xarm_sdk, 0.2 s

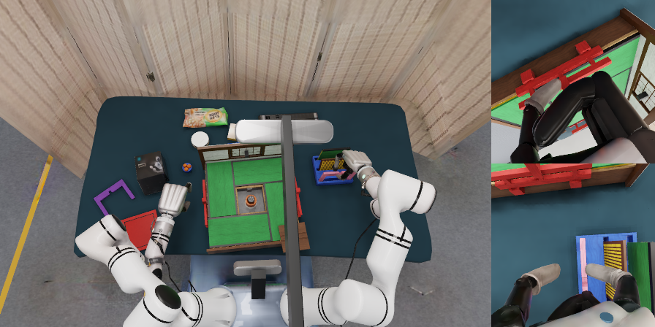R 448 -324 151, -7 31 -95, 100 -1 -8, 29, tips 14 94 121, 4 122 150, -8 77 94, -25 82 77, -43 75 77. L 365 227 140, 23 -56 -79, 90 -18 39, 31, tips 20 94 119, 44 121 142, 34 76 79, 51 74 70, 61 80 51. Camera 15 45 1238, 40 -2 -92, -3 -100 1
right.set_servo_cartesian([447.6, -323.6, 151.4, -175.2, -17.9, 87.9])
right.set_gripper_position(240)
right.move_thumb(13.6, 93.7, 121.2)
right.move_index(4.4, 121.8, 150.5)
right.move_middle(-8.0, 77.4, 94.1)
right.move_ring(-24.7, 81.5, 77.5)
right.move_little(-43.2, 75.5, 77.2)
left.set_servo_cartesian([365.0, 227.3, 140.2, 153.6, 27.7, 65.8])
left.set_gripper_position(263)
left.move_thumb(19.5, 94.0, 118.7)
left.move_index(44.4, 120.6, 142.2)
left.move_middle(34.4, 75.6, 78.9)
left.move_ring(51.0, 74.4, 69.8)
left.move_little(60.8, 80.4, 51.0)

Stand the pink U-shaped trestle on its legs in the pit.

right.set_servo_cartesian([459.6, -333.5, 133.8, -180.2, -7.6, 92.4])
right.set_gripper_position(230)
right.move_little(-43.1, 75.5, 77.1)
left.set_servo_cartesian([365.0, 227.4, 140.4, 153.6, 27.7, 65.8])
left.set_gripper_position(324)
left.move_thumb(19.3, 94.2, 118.2)
left.move_index(44.4, 119.9, 142.0)
left.move_middle(34.3, 75.6, 78.8)
